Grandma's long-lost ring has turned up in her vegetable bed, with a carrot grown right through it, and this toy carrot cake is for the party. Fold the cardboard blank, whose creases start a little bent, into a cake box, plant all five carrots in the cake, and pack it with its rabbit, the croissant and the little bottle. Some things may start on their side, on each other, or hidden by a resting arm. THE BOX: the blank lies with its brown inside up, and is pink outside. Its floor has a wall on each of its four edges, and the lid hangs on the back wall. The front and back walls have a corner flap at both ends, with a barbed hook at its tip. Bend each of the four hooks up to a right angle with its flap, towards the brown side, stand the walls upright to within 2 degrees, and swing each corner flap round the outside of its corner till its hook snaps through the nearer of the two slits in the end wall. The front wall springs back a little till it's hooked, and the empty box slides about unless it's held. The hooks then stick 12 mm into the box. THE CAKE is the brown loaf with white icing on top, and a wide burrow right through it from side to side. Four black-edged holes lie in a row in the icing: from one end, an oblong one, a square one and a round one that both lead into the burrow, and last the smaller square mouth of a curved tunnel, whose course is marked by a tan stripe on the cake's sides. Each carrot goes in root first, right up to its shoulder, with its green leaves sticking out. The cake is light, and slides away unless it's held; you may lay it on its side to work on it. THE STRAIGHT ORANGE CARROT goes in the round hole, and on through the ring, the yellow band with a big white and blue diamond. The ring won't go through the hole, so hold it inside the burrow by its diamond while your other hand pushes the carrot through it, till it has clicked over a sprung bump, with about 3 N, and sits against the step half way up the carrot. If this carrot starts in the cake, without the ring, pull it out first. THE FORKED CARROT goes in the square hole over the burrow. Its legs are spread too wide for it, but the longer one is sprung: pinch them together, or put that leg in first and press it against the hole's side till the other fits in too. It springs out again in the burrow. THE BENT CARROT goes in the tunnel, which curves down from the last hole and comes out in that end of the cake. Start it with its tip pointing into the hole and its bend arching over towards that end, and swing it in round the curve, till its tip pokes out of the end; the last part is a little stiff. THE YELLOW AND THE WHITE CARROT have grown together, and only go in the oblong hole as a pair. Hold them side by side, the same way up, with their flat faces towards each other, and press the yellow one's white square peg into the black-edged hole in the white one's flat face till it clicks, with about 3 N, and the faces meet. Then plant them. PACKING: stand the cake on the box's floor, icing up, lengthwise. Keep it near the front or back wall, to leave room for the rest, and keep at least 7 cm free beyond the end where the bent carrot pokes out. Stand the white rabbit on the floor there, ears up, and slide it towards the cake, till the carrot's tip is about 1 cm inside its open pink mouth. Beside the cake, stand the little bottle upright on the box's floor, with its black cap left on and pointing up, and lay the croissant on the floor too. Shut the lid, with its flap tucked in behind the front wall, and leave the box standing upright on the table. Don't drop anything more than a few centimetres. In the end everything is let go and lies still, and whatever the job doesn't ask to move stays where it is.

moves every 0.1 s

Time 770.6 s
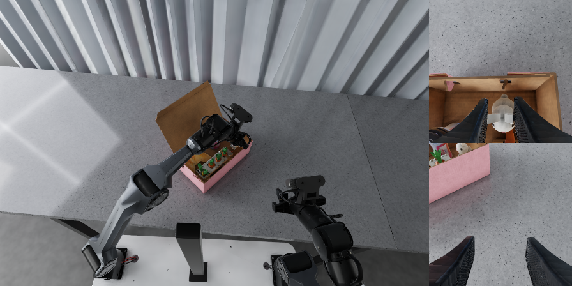C556 R562664321487565575599500517046 L529682381533581549573511432024

L507517499
L505520499
L502522499
L501522499
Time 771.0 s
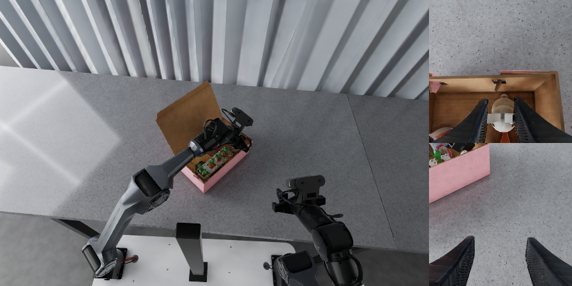C556 R562664321487565575599500517046 L530690381533582547573511432024

L501517499
L501511499
L501506499
L500505498
